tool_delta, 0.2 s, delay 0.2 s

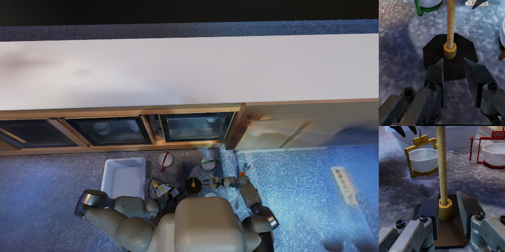R 112 1398 304, -96 26 4, 4 -1 100, 22. L -38 1354 243, 62 62 48, 61 1 -79, 22. Camera 1508, 1 87 50, 100 -1 0

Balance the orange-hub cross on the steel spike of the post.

R473520390487482508499 L526501480500502499501
